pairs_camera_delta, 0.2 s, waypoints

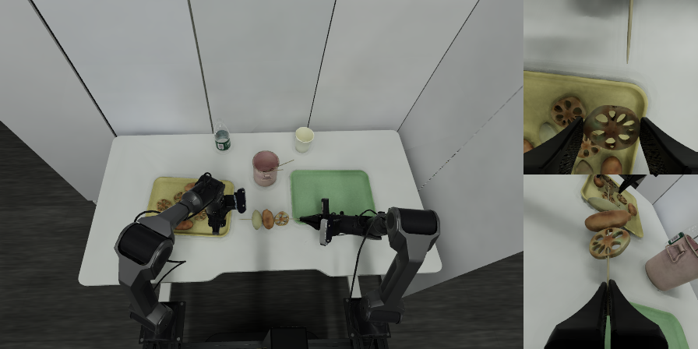R 142 151 1036, -88 -6 48, 1 -99 -10, 1. L -141 141 1028, -1 48 88, 3 88 -48, 55. Camera 1034, 2 -50 -86

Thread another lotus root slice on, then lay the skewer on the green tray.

R: position x=+0 y=+1 z=-1 rotation rx=+0.2 ry=+0.0 rz=-0.1 grip=-1 | L: position x=+6 y=+2 z=+0 rotation rx=-0.4 ry=+0.6 rz=+0.8 grip=-2
